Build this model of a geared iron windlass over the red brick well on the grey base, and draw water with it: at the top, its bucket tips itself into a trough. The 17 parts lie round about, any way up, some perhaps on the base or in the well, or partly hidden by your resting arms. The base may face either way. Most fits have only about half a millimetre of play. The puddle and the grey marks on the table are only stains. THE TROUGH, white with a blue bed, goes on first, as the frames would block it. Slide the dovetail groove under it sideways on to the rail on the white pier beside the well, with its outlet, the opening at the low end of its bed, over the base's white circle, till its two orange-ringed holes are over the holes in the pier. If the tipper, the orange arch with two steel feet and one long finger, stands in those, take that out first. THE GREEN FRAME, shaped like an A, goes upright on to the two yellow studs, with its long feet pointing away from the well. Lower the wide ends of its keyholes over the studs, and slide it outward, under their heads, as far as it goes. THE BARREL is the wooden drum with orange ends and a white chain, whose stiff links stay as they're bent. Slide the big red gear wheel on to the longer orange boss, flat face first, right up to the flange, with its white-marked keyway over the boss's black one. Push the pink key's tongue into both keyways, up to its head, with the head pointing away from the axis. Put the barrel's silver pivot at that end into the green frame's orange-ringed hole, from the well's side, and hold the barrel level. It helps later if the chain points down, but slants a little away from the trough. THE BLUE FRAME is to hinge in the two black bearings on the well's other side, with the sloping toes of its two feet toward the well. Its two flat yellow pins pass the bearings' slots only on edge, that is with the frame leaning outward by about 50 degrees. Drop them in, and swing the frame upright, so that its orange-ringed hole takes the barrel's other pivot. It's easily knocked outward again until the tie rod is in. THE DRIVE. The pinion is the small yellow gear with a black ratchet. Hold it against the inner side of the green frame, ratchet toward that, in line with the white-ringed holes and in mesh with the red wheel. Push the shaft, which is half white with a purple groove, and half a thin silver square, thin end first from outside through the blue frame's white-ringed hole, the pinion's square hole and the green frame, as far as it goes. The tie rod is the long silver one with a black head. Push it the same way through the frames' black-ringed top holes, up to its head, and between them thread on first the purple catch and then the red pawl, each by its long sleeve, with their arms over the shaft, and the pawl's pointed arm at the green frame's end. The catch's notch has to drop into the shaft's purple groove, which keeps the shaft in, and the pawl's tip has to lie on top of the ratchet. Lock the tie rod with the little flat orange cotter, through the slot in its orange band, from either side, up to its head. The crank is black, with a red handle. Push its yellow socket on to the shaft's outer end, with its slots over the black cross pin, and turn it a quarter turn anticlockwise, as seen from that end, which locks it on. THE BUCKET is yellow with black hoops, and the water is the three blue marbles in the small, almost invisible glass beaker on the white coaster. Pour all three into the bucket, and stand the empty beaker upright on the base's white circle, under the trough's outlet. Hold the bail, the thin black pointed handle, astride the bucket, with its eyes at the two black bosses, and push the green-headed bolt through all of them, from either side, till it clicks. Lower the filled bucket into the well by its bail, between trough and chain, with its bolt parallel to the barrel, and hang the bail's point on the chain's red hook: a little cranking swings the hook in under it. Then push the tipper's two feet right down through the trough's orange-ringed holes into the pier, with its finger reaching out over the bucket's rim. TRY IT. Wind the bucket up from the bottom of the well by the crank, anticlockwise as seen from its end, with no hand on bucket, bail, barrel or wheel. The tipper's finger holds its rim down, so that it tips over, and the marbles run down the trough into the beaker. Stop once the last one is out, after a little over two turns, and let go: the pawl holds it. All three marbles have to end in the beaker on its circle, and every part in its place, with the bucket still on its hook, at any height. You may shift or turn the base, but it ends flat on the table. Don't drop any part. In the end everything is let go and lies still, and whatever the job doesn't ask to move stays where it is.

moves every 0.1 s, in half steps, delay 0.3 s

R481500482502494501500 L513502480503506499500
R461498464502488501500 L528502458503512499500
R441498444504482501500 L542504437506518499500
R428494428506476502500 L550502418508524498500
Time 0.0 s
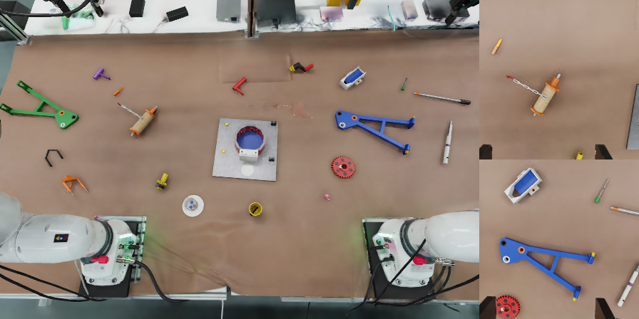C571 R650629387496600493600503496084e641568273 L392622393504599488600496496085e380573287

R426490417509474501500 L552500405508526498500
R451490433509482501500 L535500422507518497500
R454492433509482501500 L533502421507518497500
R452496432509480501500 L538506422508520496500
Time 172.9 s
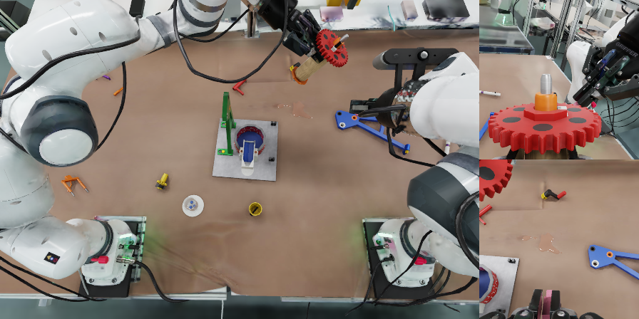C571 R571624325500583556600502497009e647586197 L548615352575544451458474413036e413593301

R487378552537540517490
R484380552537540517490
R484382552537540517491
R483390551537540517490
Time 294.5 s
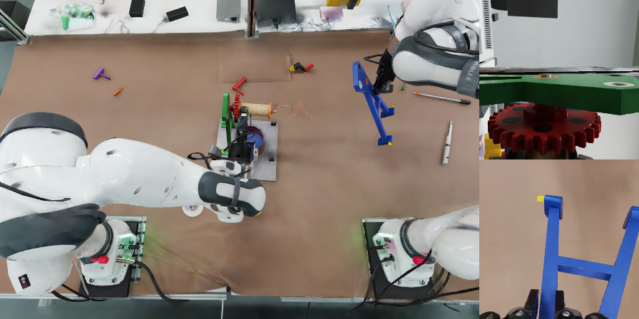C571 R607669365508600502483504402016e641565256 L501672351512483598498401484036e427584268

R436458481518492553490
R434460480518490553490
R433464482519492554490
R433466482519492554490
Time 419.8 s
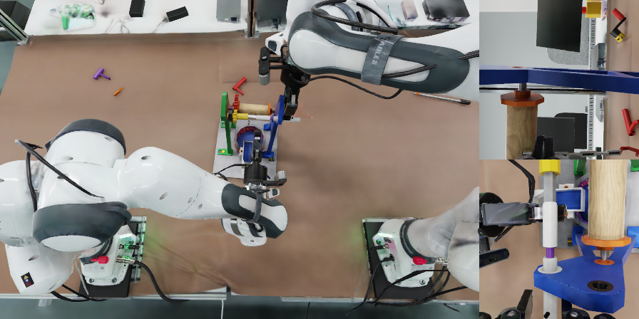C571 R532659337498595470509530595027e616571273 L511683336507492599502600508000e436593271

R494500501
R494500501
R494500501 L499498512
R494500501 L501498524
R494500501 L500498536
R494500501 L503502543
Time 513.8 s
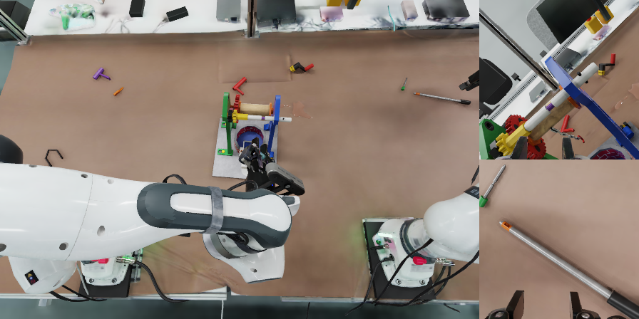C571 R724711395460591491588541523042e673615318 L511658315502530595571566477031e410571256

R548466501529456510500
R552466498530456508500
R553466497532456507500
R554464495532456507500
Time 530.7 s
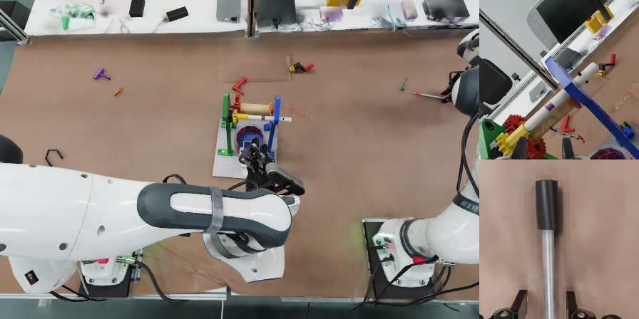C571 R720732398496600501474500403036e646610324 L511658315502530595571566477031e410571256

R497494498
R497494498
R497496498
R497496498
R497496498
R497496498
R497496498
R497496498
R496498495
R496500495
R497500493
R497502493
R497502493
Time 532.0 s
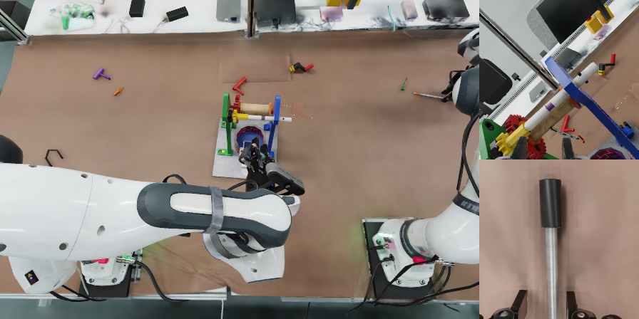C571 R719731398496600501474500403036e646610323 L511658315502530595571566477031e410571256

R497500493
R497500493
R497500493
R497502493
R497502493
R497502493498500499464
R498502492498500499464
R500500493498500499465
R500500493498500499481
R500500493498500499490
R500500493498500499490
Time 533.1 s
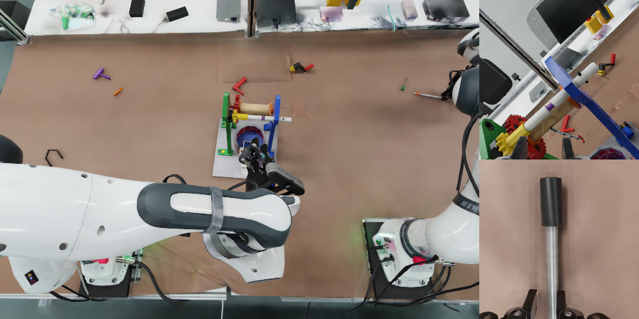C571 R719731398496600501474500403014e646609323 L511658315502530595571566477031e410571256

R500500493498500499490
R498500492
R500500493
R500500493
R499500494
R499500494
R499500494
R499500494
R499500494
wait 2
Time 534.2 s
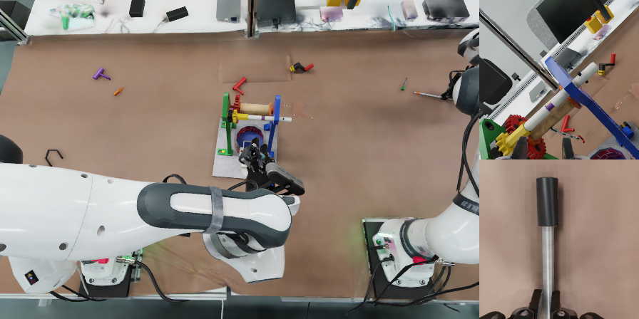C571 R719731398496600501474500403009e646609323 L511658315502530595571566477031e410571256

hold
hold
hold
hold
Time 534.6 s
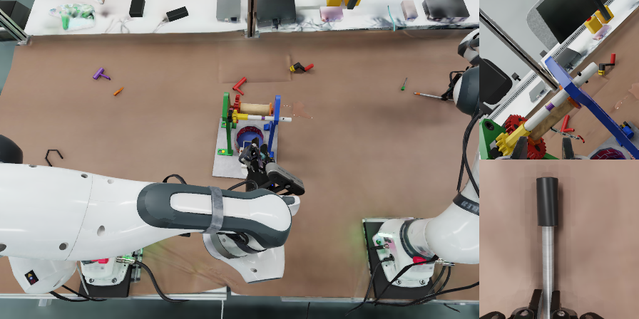C571 R719731397496600501474500403009e646609323 L511658315502530595571566477031e410571256

hold
R502482501
R502462501
R499434497500504500490
R496414492499506502490
R479398467499518502490
R463388444496530502490
R449412422496540502490
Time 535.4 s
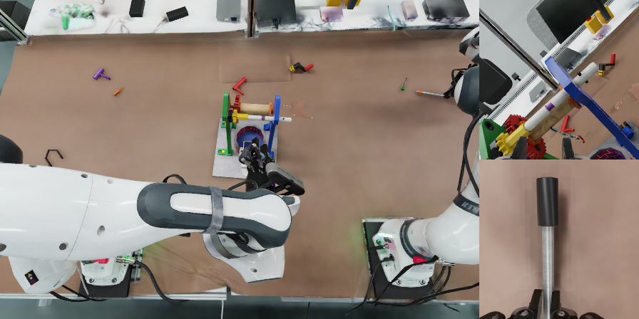C571 R720726398498600501475501403009e645606322 L511658315502530595571566477031e410571256

R436436409498544503490
R444466422498536503490
R452498424500536500490
R460518430499538497490
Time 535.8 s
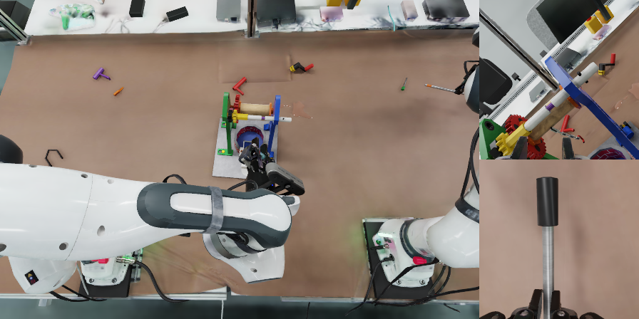C571 R717712392500600500462500407009e640596315 L511658315502530595571566477031e410571256

R471522442501534496490
R481530461501526496490
R488532478502520497490
R496530492504516498490
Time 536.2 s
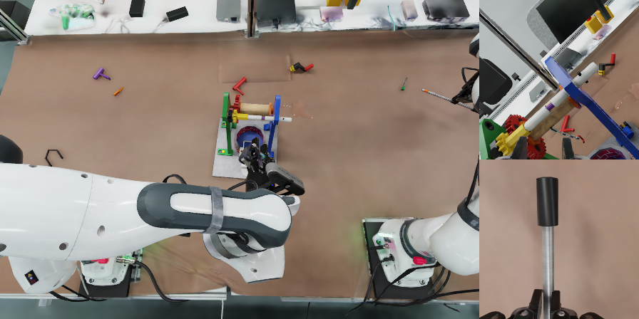C571 R710711381499600499448499415009e635589309 L511658315502530595571566477031e410571256

R499528502506514499490
R502516511507512500490
R508516517506510499490
R510516521506508499490
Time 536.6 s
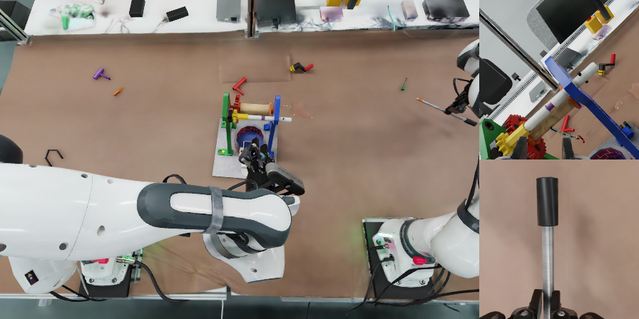C571 R706718373501600497440498420009e632588307 L511658315502530595571566477031e410571256

R513518523506506499490
R516522523506506499490
R520524521504506498490
R523526520504506498490
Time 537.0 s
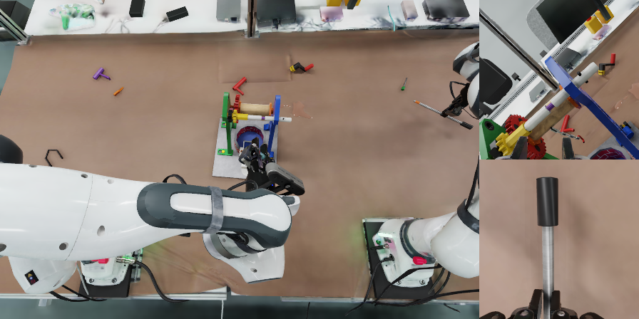C571 R704721371500600497438498421009e631588307 L511658315502530595571566477031e410571256

R524524521504504498490
R524518521
R523512523
R523506523
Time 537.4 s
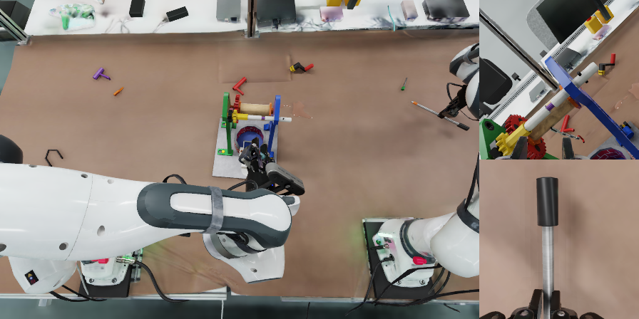C571 R703724372500600498437498422009e631589308 L511658315502530595571566477031e410571256

R522504524
R522504524
R522504524
R522504524
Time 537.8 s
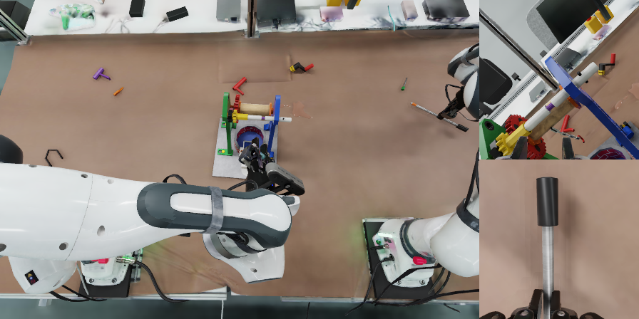C571 R704725371501600497437498422009e631590309 L511658315502530595571566477031e410571256

R522504522
R517504518
R509504511
R503502507
R496500502
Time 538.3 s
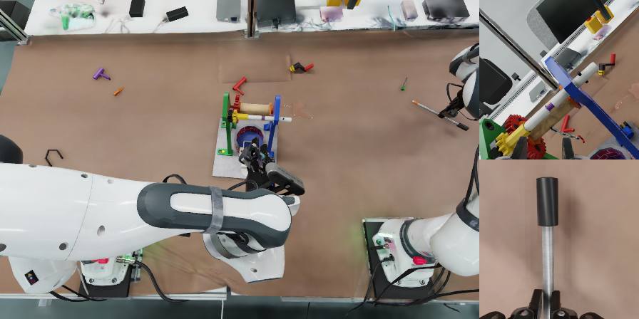C571 R705725373501600499436500423009e632590310 L511658315502530595571566477031e410571256

R494498501
R494496501
R494496501
R494496501
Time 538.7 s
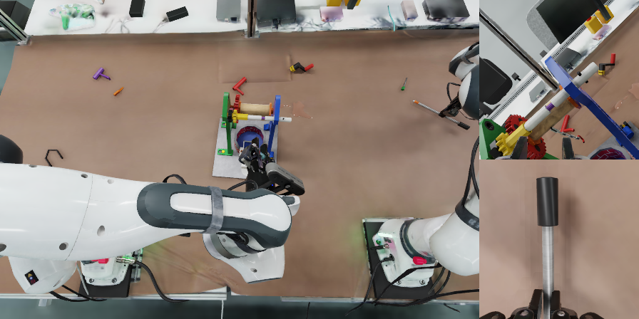C571 R707726374502600499436501423009e632592311 L511658315502530595571566477031e410571256

R496496499
R496498499
R494498498
R494498498
R496498499
R496498499
R496498499
R496498499
R496498499
R496500499507500497490
R496502499512500493490
R495504497518500488490
R492504490520500485490
R487502487520500485490
R481498485522500486490
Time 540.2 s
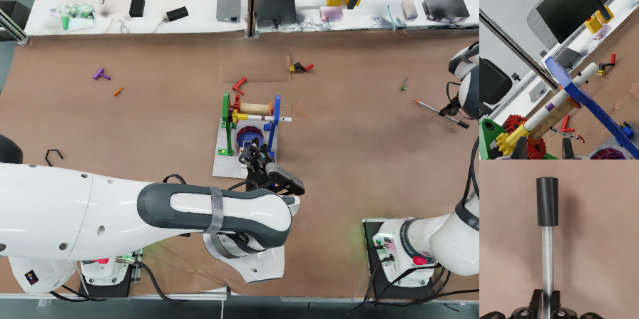C571 R708726376503600503436504423009e632592312 L511658315502530595571566477031e410571256

R477492484523498487490
R477488484523498487490
R477486484524498490490
R477488484524498490490
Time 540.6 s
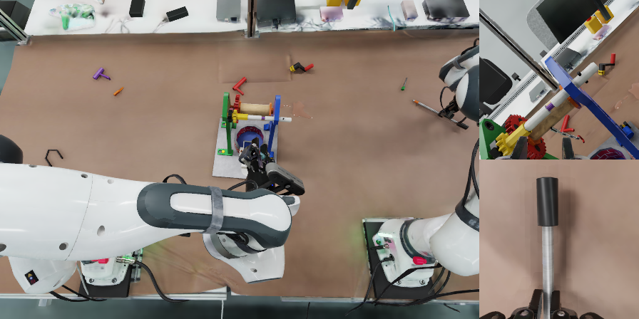C571 R709729376513598513437518424009e631592311 L511658315502530595571566477031e410571256

R481488485524498490490
R484486484522498488490
R486486486519496489490
R489484491521496487490
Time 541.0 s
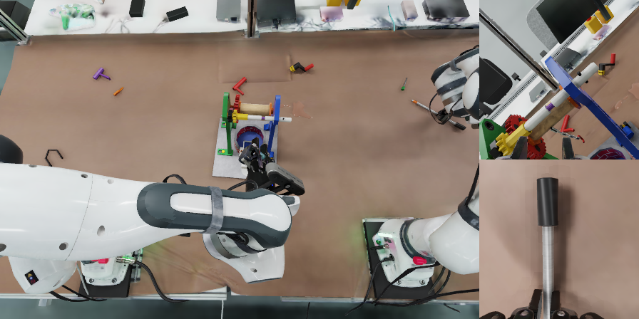C571 R708730376521595524439532428009e633590310 L511658315502530595571566477031e410571256

R493486496521496487490
R496488499522498486490
R497492505517498485490
R499498509512496486490
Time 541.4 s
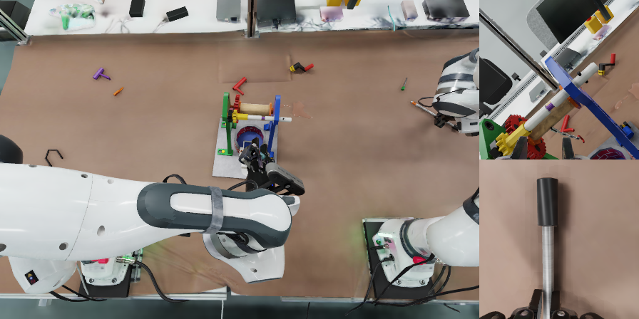C571 R707731374527590534441543431009e638589309 L511658315502530595571566477031e410571256

R496508502504496491490
R497516498
R500510493
R504504493
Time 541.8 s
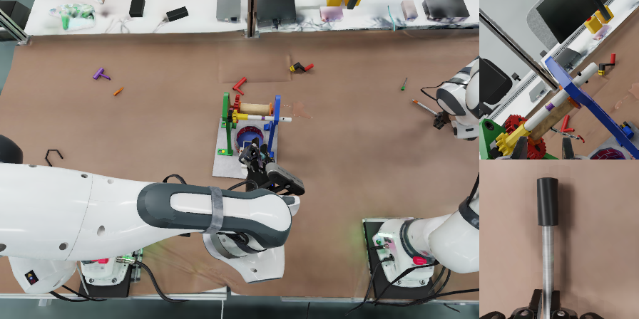C571 R707729375531585543444553436009e632590310 L511658315502530595571566477031e410571256

R503502492
R503502492
R501502491
R501502491
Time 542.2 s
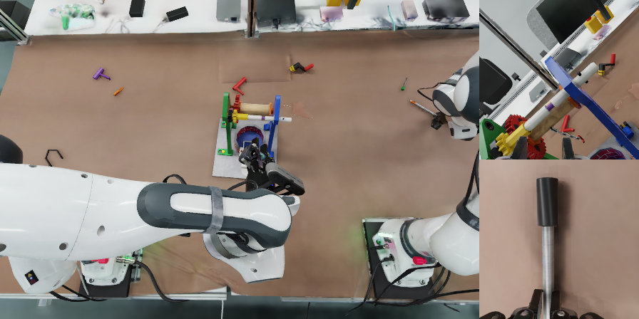C571 R706731376532584544445554436009e629592311 L511658315502530595571566477031e410571256

R501502491
R501502491
R501502491
R501502491
R498502492
R496502492
R496502492
R496502492
R496502492
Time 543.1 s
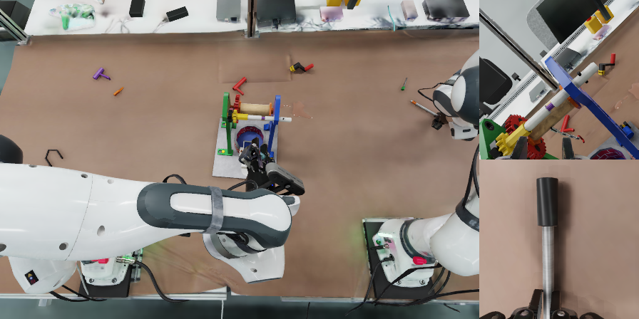C571 R707731376533584544446554436009e628593312 L511658315502530595571566477031e410571256

R496502492
R496502492
R496502495
R496502495
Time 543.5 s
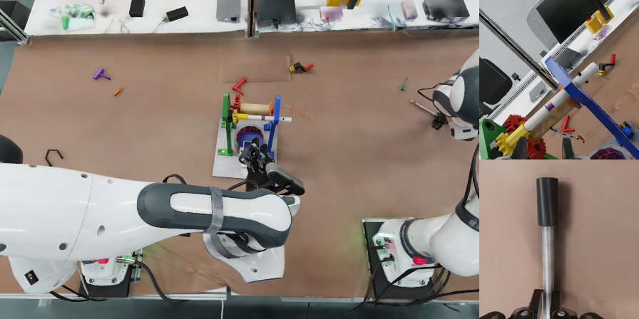C571 R707731375533584544446554436009e628593312 L511658315502530595571566477031e410571256

R496502495
R496502495
R496502495499502502514
R495502497499502502514
R495502497499502502514
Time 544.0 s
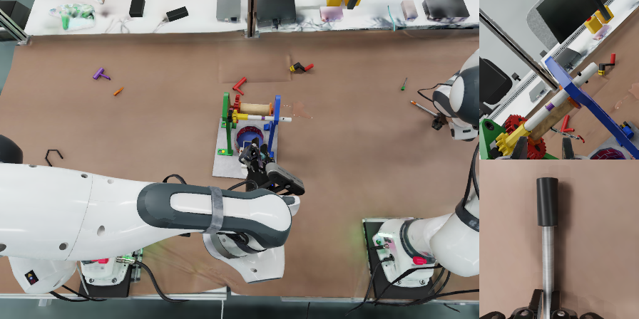C571 R707731375533584544446554435009e628593312 L511658315502530595571566477031e410571256

R493506493499500502506
R489510491
R491510492
R491510492
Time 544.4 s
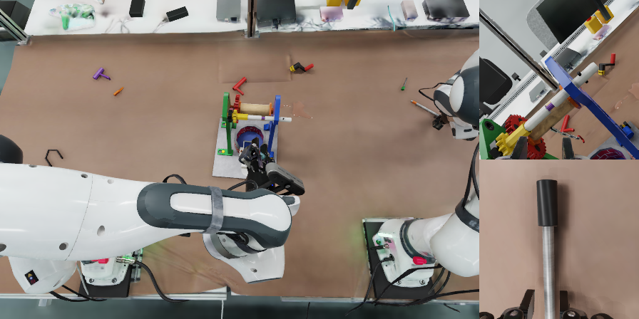C571 R708730376533583544447555436023e628593312 L511658315502530595571566477031e410571256

R491510492
R491510492
R491510492
R491510492
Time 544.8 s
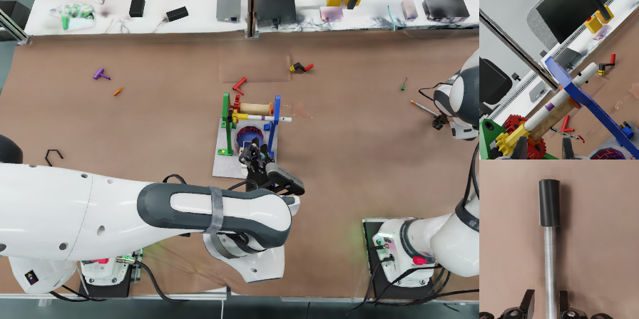C571 R708730376533583544447555436023e628593312 L511658315502530595571566477031e410571256

R491510492
R491510492
R491510492
R491510492
R491510492
R491510492
R491510492
R491510492
R491510492
R491510492
R491510492
R491510492
R491510492
R483492482
R476476474
R470458466
R465440462
R469414467
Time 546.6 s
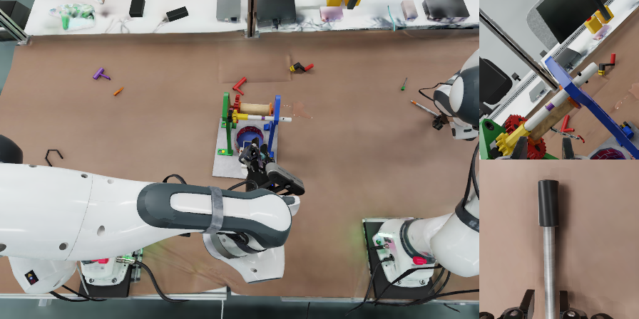C571 R707730375533584544447555436023e627592311 L511658315502530595571566477031e410571256

R475392473504496501500
R488378475510482492500
R499374473512468486500
R507392471515460481500
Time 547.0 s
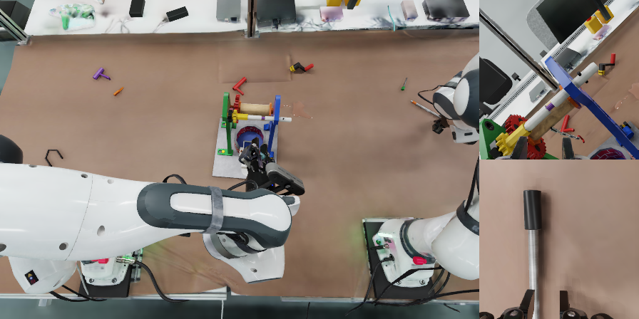C571 R704726369534584541447554434023e626588306 L511658315502530595571566477031e410571256

R505416474517456482500
R506440477517454482500
R511454481515454481500
R512462486513452480518
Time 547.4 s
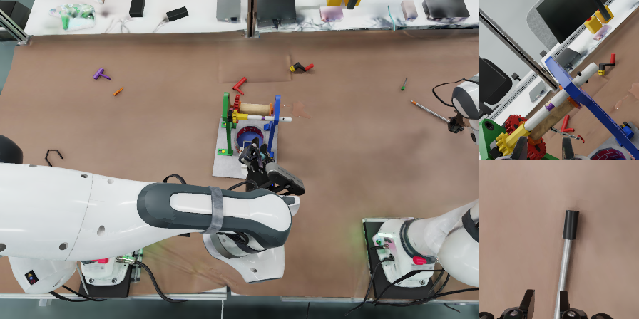C571 R706711365536579550463561430023e625578294 L511658315502530595571566477031e410571256

R515468488513452480518
R517472492512452479517
R520476492512452479505
R522480493513450477500
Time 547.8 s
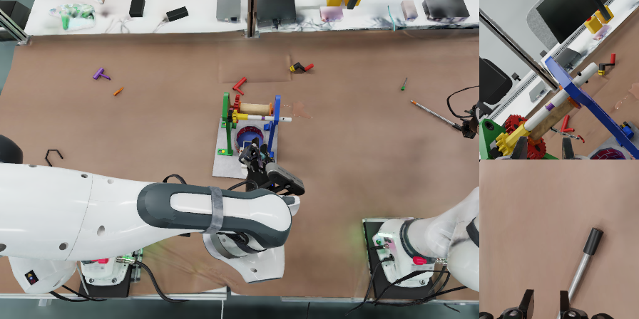C571 R710704360533571563488569428030e626573285 L511658315502530595571566477031e410571256

R526482493511450476500
R529484493511450476500
R536484493512452475500
R541484493515452474500
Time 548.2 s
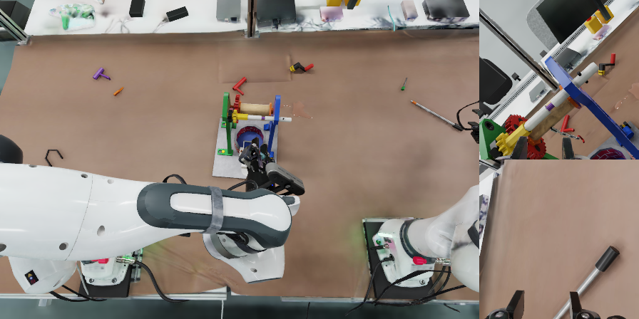C571 R712701358525563574514573433041e629571282 L511658315502530595571566477031e410571256

R542484495517452475500
R543482497517452475500
R547474502519454475500
R552470506518454473500
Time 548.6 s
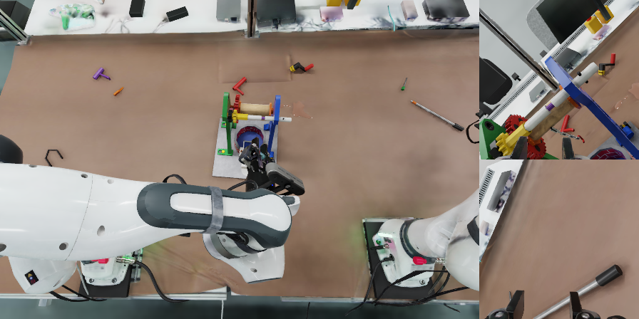C571 R716701354514558581540571442041e635571283 L511658315502530595571566477031e410571256

R551474503514452471500
R550486497511452469500
R549500492507452468500
R546512490503450471500
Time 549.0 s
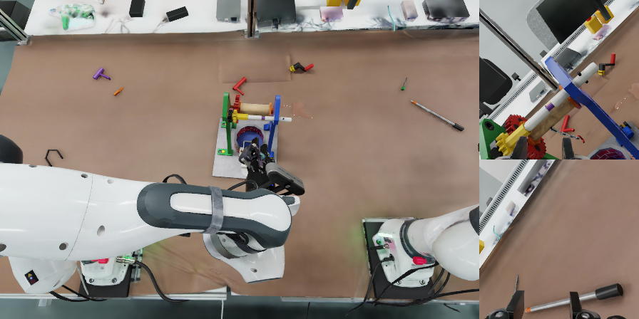C571 R719699352501548588560570461041e646573285 L511658315502530595571566477031e410571256

R544520488500450471500
R545524487500450471500
R545524487500448471500
R545524487501448469500
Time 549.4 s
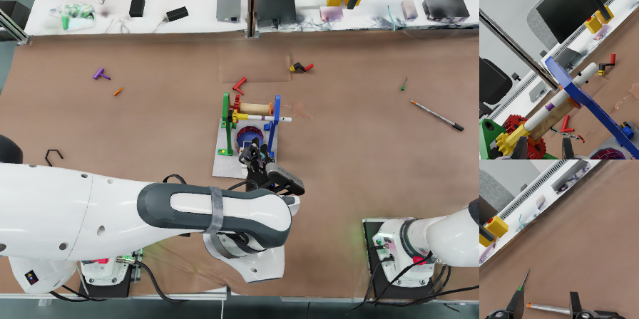C571 R724696351490541591576563480041e652576291 L511658315502530595571566477031e410571256

R546524485503448471500
R544524484503448471500
R543524483503448473500
R543526483503448473500
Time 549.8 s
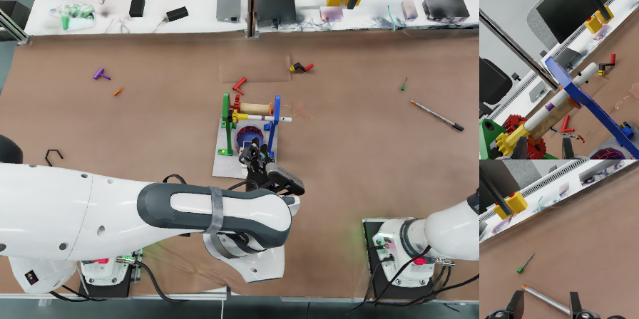C571 R729698349474540588588548505041e662586301 L511658315502530595571566477031e410571256

R542528485503448473500
R542530485504448472500
R540532483504448472500
R538536482504448472500
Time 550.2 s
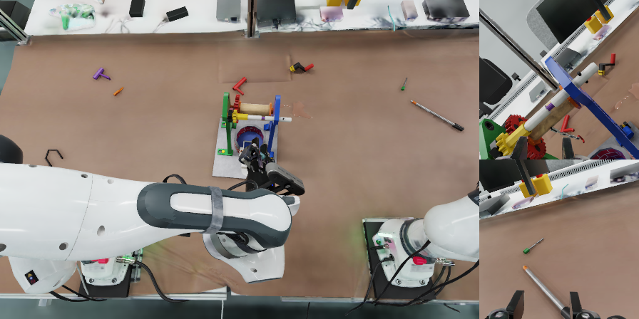C571 R733700348460540582590533528041e671594305 L511658315502530595571566477031e410571256

R538538482503448473500
R537544484503448473500
R536548486503446473500
R528558490502452475500
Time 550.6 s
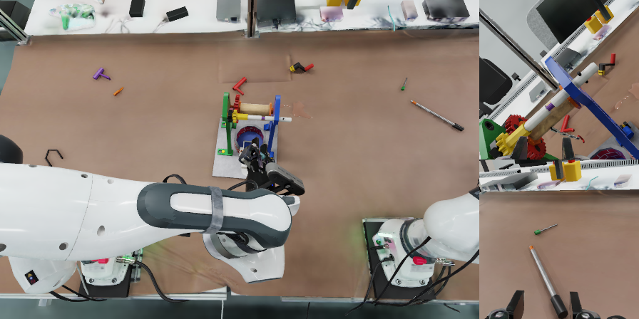C571 R736702347450542575586519547041e677601307 L511658315502530595571566477031e410571256

R522562493502458479500
R516558494499466483500
R507548497498476489500
R506536499497484493500
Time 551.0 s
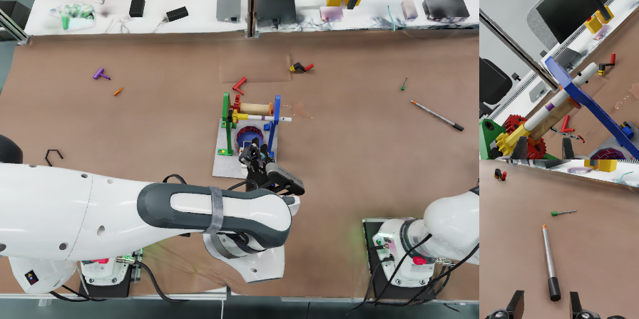C571 R739708346440547565575505566041e683608308 L511658315502530595571566477031e410571256

R504526501495490497500
R507520500495492497500
R507518500493494496500e512494486
R509518501493496496500e512492486
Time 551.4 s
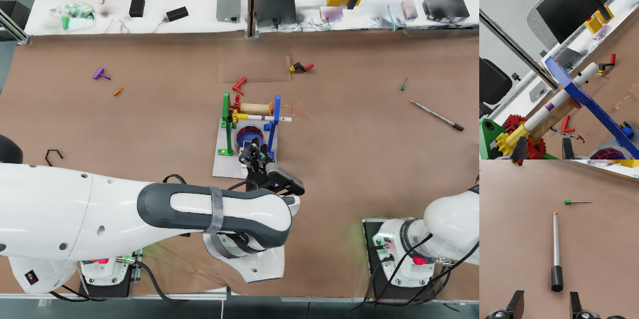C571 R738716348435549558566499575041e685614310 L511658315502530595571566477031e410571256

R509518501494496494500
R509512501496496495500
R514504497496498495500
R516502494496498495500
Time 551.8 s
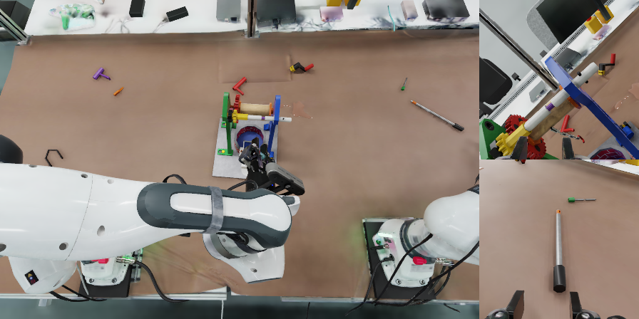C571 R736718349434549557565499576041e685615310 L511658315502530595571566477031e410571256

R517500492496498495500
R517500492496498495500
R517500492496498495500
R517500492496498495500
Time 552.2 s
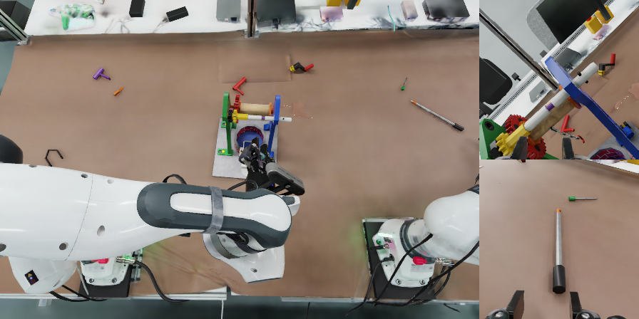C571 R735720350434549556564499576041e685615311 L511658315502530595571566477031e410571256

R516494494
R513490499
R509488501
R503492502
R501496503
